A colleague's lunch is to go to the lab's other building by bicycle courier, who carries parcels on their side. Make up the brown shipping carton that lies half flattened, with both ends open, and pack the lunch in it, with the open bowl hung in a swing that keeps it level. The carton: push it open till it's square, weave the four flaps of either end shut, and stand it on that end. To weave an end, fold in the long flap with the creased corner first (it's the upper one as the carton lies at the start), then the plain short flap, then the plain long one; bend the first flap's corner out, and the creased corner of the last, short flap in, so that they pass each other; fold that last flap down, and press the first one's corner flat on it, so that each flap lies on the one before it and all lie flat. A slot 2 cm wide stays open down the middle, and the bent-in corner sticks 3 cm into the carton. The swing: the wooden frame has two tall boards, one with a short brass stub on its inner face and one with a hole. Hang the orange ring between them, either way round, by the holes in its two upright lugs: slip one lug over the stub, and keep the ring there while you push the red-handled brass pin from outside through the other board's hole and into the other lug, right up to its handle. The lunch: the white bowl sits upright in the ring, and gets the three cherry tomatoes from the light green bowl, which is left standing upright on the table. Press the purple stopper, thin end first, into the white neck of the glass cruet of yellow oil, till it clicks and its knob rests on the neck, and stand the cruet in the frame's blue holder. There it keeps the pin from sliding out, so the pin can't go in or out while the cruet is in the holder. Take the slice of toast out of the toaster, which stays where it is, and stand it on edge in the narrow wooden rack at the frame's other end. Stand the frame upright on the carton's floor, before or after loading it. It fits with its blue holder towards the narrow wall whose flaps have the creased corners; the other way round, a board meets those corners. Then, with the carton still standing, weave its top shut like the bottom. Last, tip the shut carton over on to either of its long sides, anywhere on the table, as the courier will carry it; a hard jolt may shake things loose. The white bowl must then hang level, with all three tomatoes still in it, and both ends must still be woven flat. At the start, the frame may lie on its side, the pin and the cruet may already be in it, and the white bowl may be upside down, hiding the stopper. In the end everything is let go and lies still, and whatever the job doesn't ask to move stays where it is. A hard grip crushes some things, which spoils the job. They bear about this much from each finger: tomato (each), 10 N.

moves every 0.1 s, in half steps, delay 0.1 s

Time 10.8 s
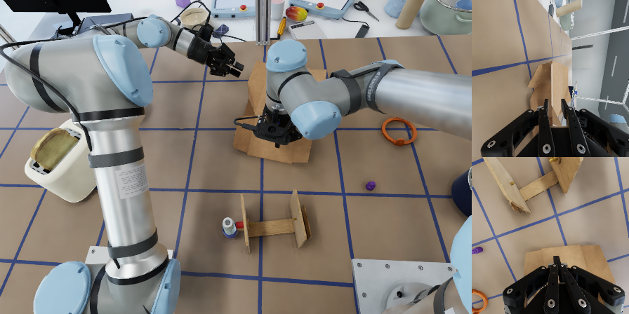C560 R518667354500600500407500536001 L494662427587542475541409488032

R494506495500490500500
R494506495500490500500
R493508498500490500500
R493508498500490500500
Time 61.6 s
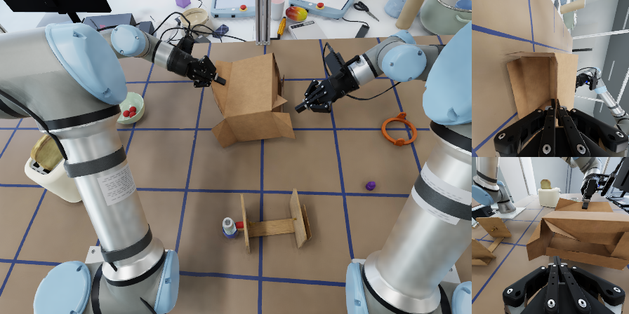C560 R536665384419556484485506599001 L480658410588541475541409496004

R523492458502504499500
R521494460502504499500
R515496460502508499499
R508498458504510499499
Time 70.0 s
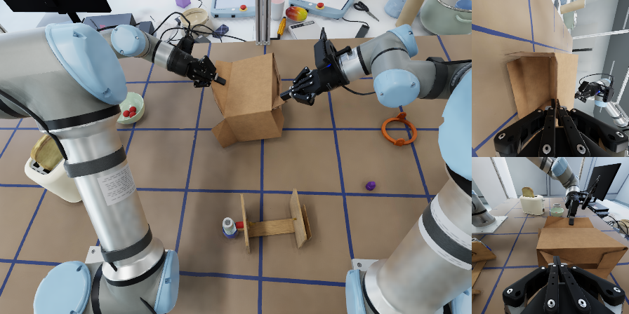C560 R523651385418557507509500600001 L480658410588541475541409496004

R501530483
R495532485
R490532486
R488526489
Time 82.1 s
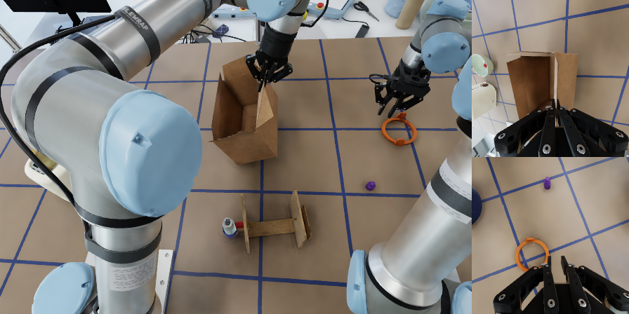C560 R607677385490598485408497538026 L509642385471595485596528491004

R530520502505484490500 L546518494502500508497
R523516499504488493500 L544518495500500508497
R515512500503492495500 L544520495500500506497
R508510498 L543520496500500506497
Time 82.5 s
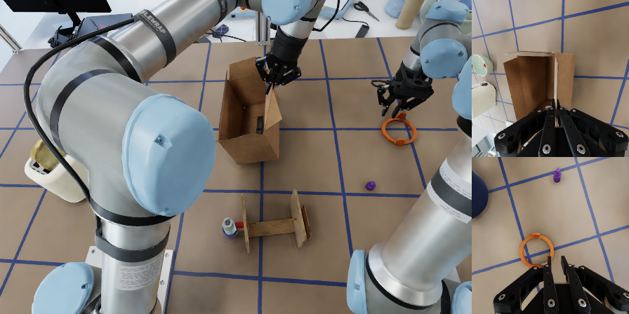C560 R610678385495599487405500532026 L514644385468594486595531491004

R504508499 L541520496
R501506498 L539518497500500506497
R499504498 L536516495
R499504498 L532516497
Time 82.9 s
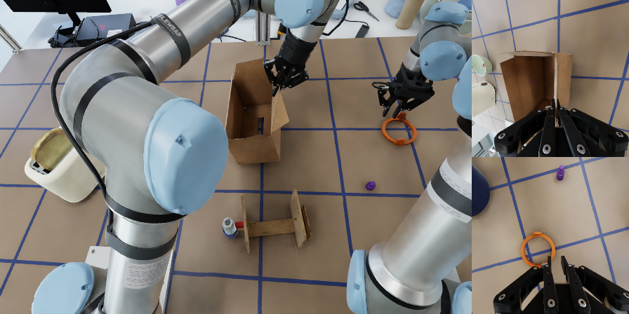C560 R611679385496599487405500531026 L519647384466593486594533491004

L526512496501500504497
L524512497
L522512498501500504497
L520512498
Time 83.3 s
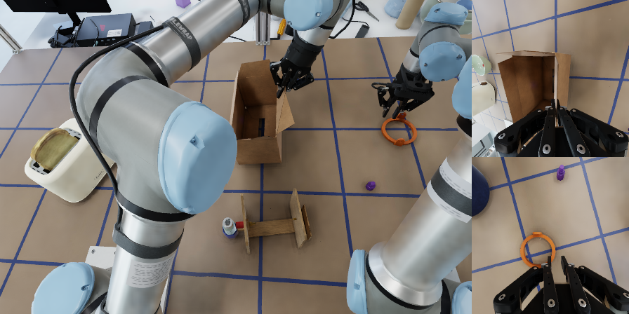C560 R611679385496599487405500531026 L522648384464592486593535491004

L520510498
L518510497499500504497
L516510497
L516508497
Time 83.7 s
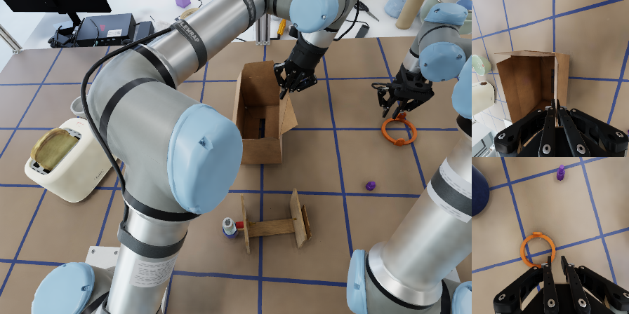C560 R611679385496599487405500531026 L524650384463592486593536491004

L514508498
L514508498
L512506498
L510506497
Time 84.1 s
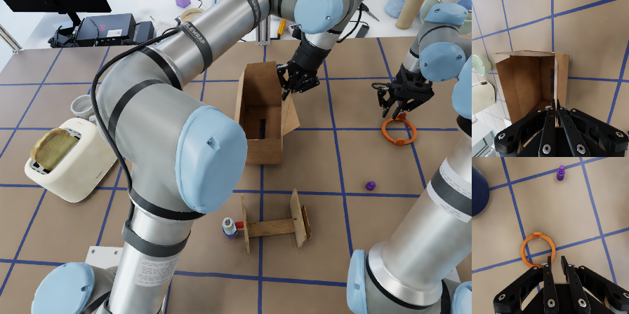C560 R611679385496599487405500531026 L526651384462592486593537491004

L510504497
L510504497501500502497
L510504497
L508506498
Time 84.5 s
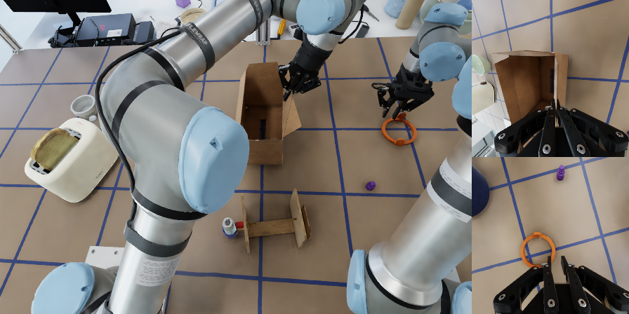C560 R611679385496599487405500531026 L526651384462591486592537491004

L508506498
L508506500
L508506500
L508504500
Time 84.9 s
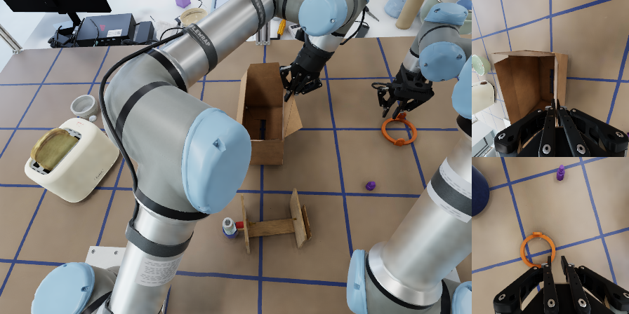C560 R611679385496599487405500531026 L527652384461591487592538491004

L508504498
L508504498501500502497
L508504498
L506502498
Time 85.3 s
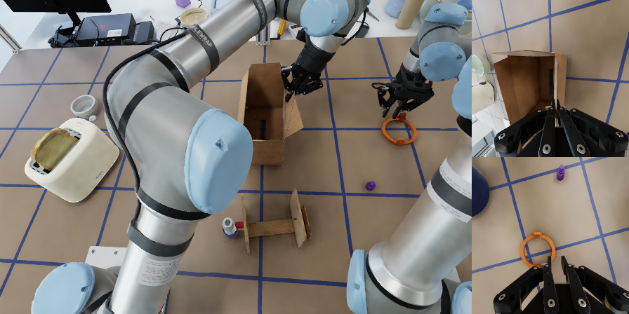C560 R611679385496599487405500531026 L528652384461591487592538491004

L504502499
hold
hold
hold
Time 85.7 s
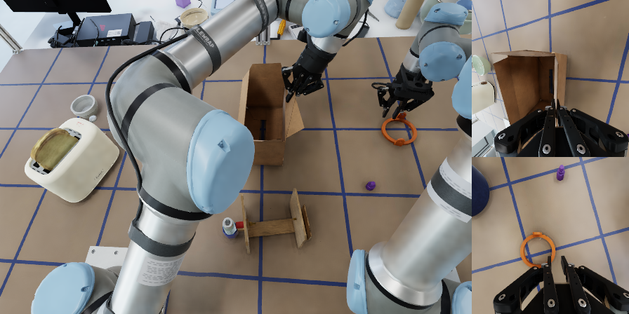C560 R611679385496599487405500531026 L528653383460591487592539491004

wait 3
L500500500500500500527
L500500500500500500527
L500500500500500500527
L500500500500500500527
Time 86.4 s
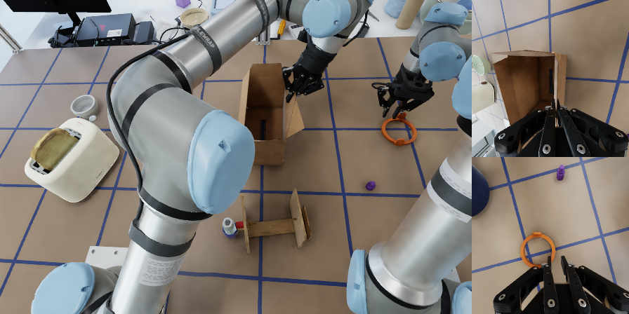C560 R611679385496599487405500531026 L528653383460591487592539491010

L500500500500500500520
L500500500500500500506
hold
hold
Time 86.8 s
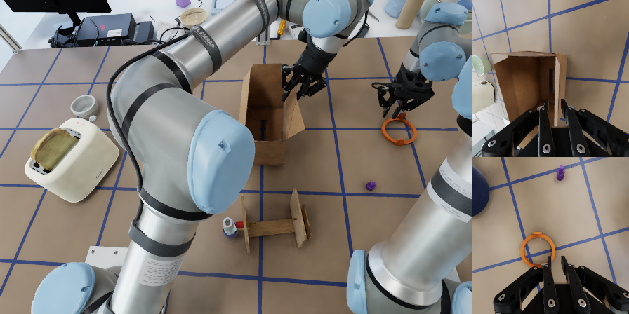C560 R611679385496599487405500531026 L528652383460591487592539491030

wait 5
L504488501
L509478503
L514468504
L516462506
L518458505
L519456507
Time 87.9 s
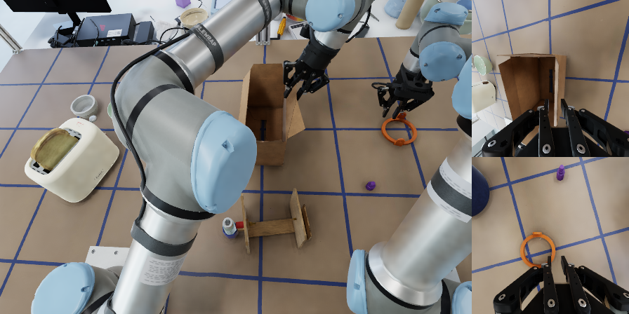C560 R611679385496599487405500531026 L530648384460591487592539491030

L521456506
L518456505
L504464505
L487470504502500501500
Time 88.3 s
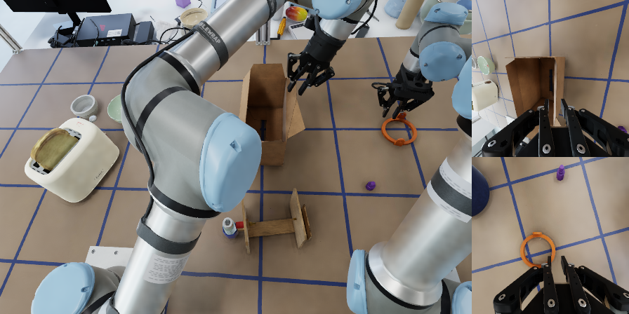C560 R611679385496599487405500531026 L532643385460591487592539491030

L472476504504502501500
L462478505506502500500
L456476507507502502500
L454478506507502502500
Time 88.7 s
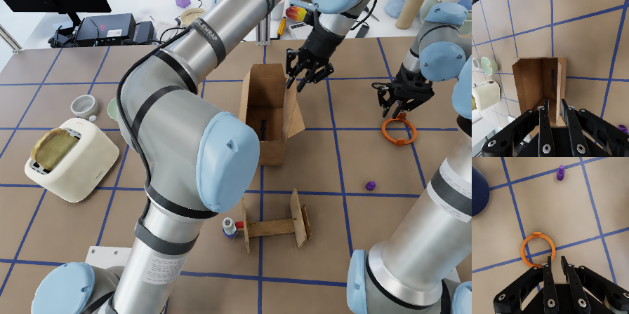C560 R611679385496599487405500531026 L529641385460591489592539491030

L452482506507504502500
L451488504507504502500
L449492505507504502500
L449494503509504502500
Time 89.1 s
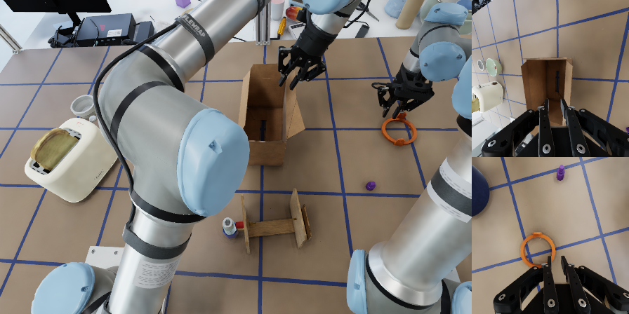C560 R611679385496599487405500531026 L524639386459591492591540491030

L449496503508502500500
L449498503508502500500
L449498503506502500500
L451498502507502502500
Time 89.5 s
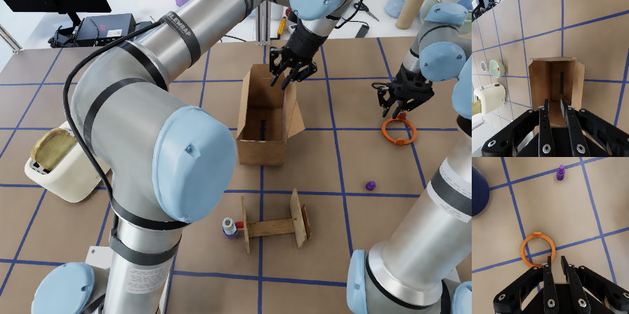C560 R611679385496599487405500531026 L518639386459591495591541491030

L449498503507502502500
L449500503507502502500
L449500503507504502500
L449500503507504502500
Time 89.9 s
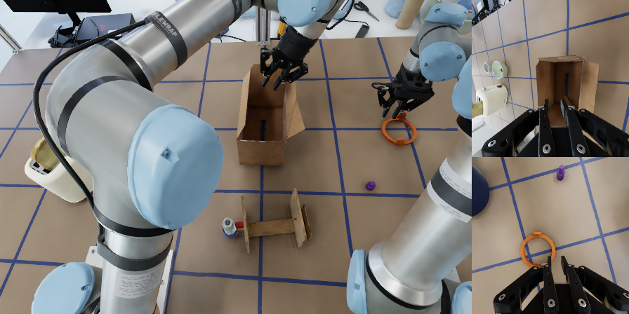C560 R611679385496599487405500531026 L512639386458591498591542492030

L449500503507504502500
L449500503506502500500
L449500503506502500500
L454500501506502500500
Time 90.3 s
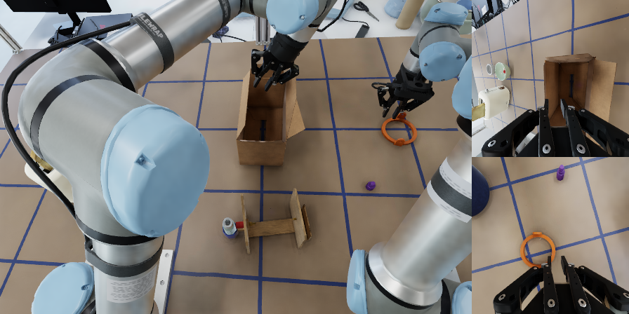C560 R611679385496599487405500531026 L506639386458591501590542491030

L461508501
L467514501
L471520502
L475522501
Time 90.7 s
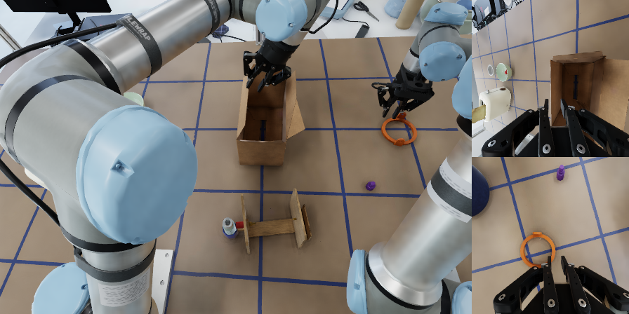C560 R611679385496599487405500531026 L502641386457590502590543492030

L478522502
L480520502
L482518501
L484516503
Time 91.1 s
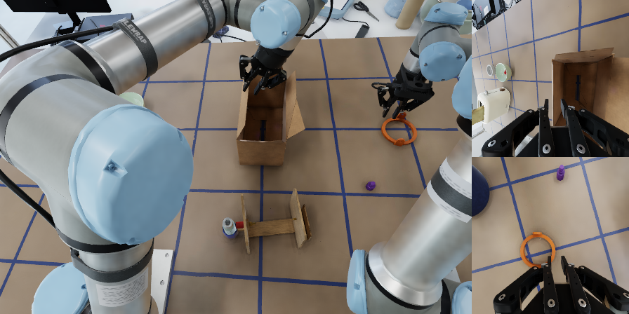C560 R611679385496599487405500531026 L500644387457590503590543492030

L486514502
L488514502
L490512501
L492512500
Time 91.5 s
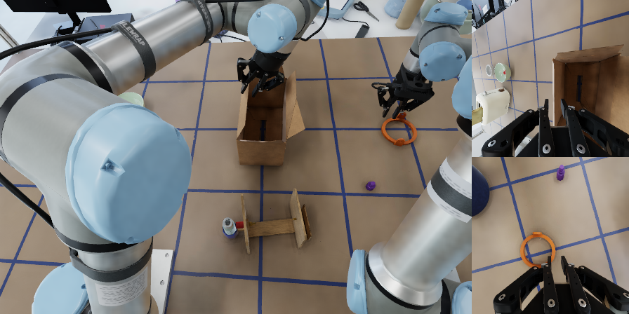C560 R611679385496599487405500531026 L498646387457590503590543492030

L492510500
L492508502
L492508502
L492506502
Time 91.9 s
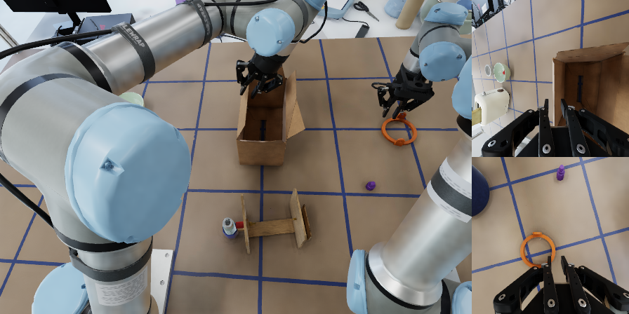C560 R611679385496599487405500531026 L498647387457590503590543492030

L494506502
L494506502
L494506502
L494506500
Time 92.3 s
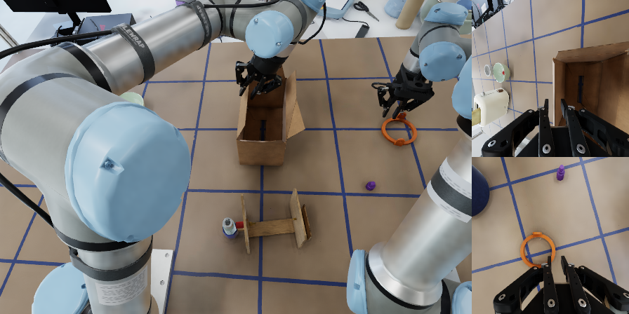C560 R611679385496599487405500531026 L497648387457590503590543492030

L494506500
L494506500
L494504502
L494504502
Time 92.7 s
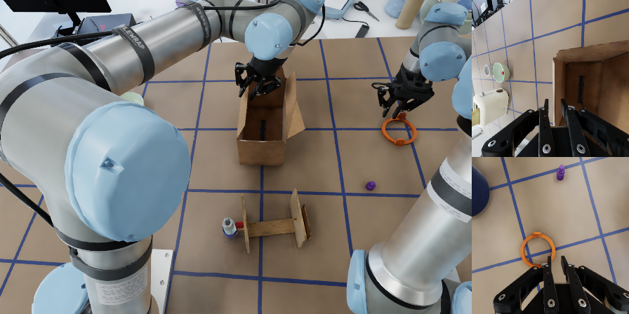C560 R611679385496599487405500531026 L497649387457590503590543492030

L494504502
L494504502502500501470
L496502501502500501470
L496500501501500502470
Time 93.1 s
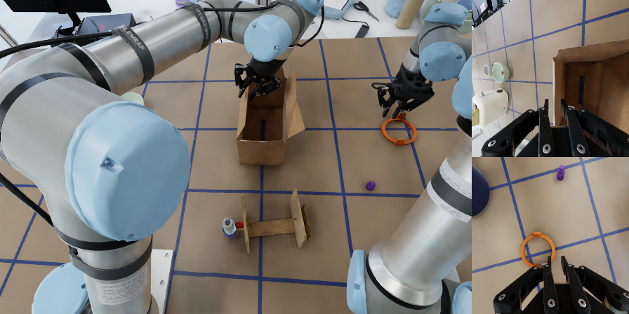C560 R611679385496599487405500531026 L496650387457590503590543492030

hold
L498498501500500500478
L500498500500500500492
hold
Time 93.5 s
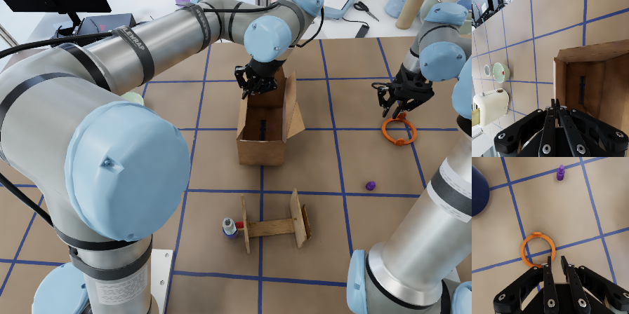C560 R611679385496599487405500531026 L496650387457590503590543492004

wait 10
L496500499499500484497
L492498500497500468497
L487498500496500453497
L484496501495500443497
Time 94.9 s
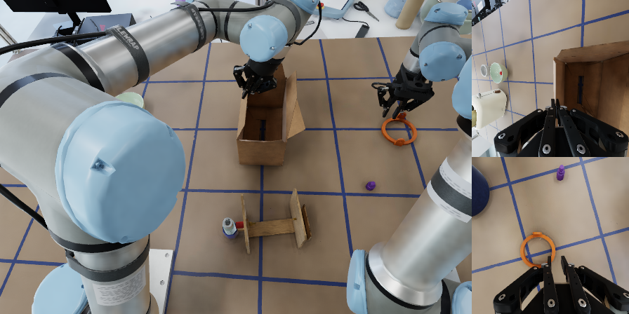C560 R611679385496599487405500531026 L496649387464593502593536492004

L484496501494500439497
L484496503496500437497
L484498503496500437497
L484498503495500435497
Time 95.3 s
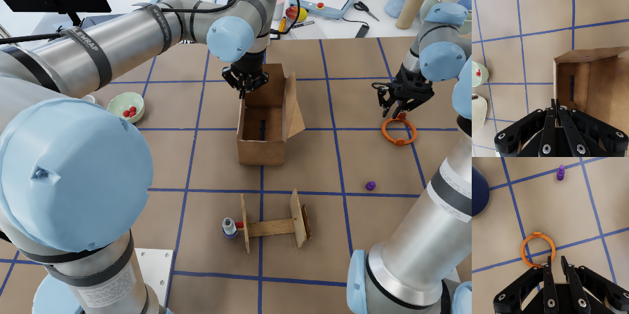C560 R611679385496599487405500531026 L494649387489599500599511491004

L484500501495500435497
L484500501495500435497
L488500502496500451497
L492500500499500467497
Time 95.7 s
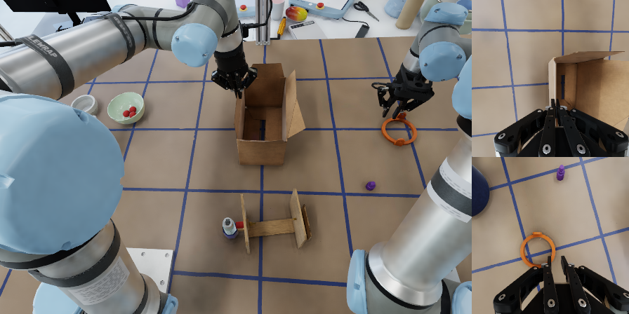C560 R611679385496599487405500531026 L492649387516599498598484491004

L494500502499500482523
L496500501499500490523
L498500501499500496523
L498502501499500498523
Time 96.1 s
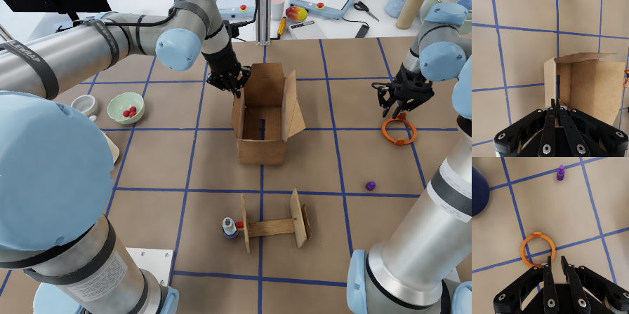C560 R611679385496599487405500531026 L491649387524597497597476491009

L499502498500500500517
hold
hold
hold
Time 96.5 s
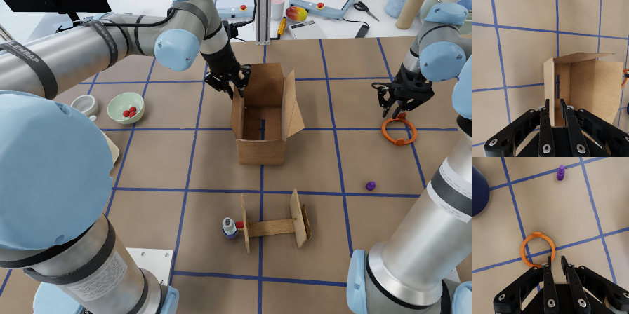C560 R611679385496599487405500531026 L491649387524597497597476492027

hold
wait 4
L496488501
L494476502
L490464503
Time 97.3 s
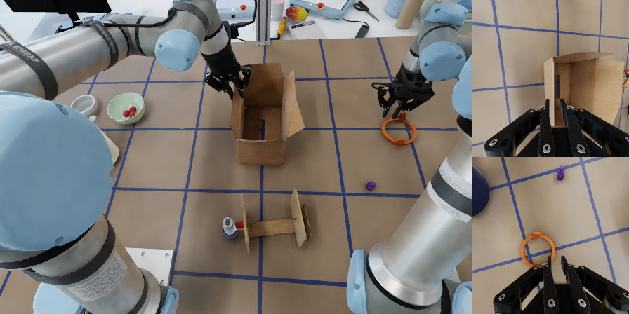C560 R611679385496599487405500531026 L491648387524597497597476491027

L489456503
L487454504
L487454504
L486452502
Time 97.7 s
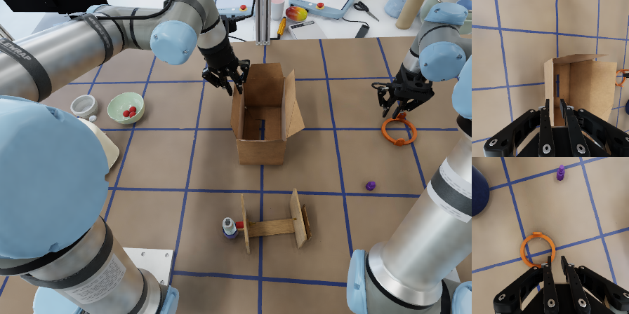C560 R611679385496599487405500531026 L490643387524597497597476491027

L486452502
L486452502
L488452502
L490464503
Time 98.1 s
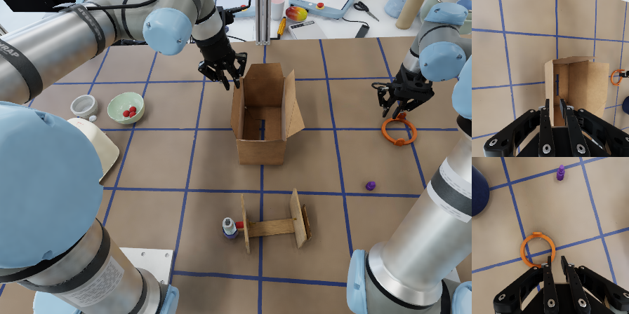C560 R611679385496599487405500531026 L488638387524597497597476491027

L494476502
L496486501
L496492501
L498496501
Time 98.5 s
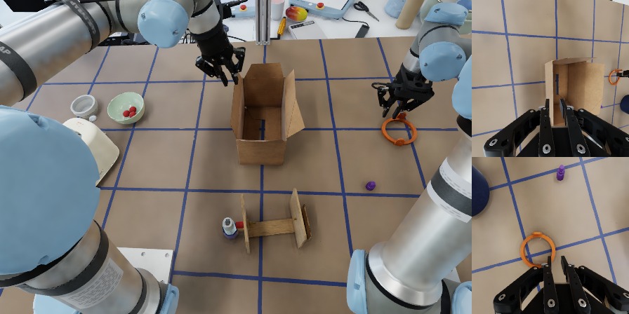C560 R611679385496599487405500531026 L488635387524597497597476491027

hold
hold
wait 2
R501512498 L499496498500496500518
R502524493500502500500 L501492496500494500518
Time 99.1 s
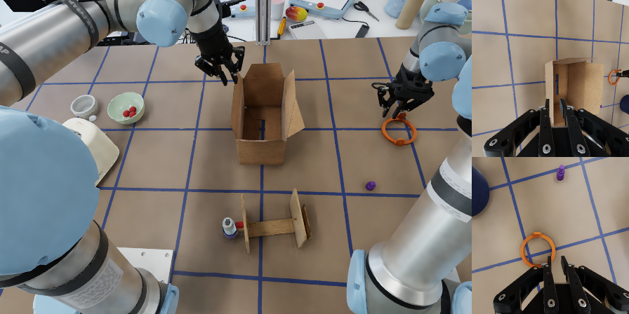C560 R611679385496599487405500531026 L487635388524597497597476492027

R502534491 L500488492498490501518
R503544489498504501500 L499488490498488501518
R503546489 L500488487498488501511
R501544489 L499492477499484502500
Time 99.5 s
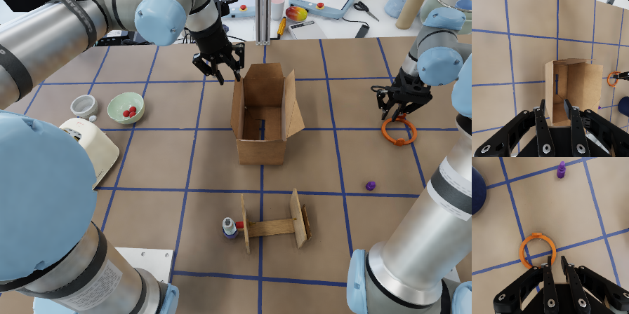C560 R611683384496599487405500532026 L487633387524597498597476496045

R502540491 L499494469497482503500
R500536492 L499496461497478503500
R500536494 L499498454497476503500
R498534494 L498500452497476503500
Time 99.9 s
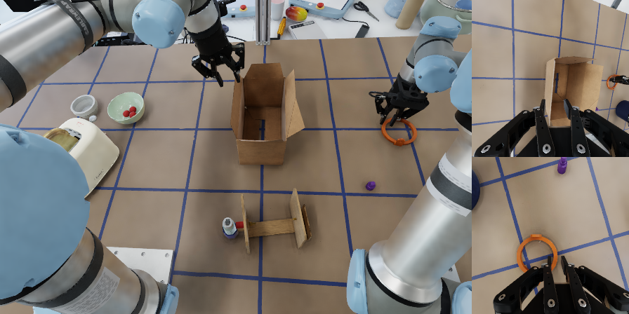C560 R611688383496599487406500533026 L487632383523597499597477504045

R499528496 L499500461497480503500
R499520496 L499502461497480503500
R499514498 L498502459497480503500
R499510498 L499502456497478503500
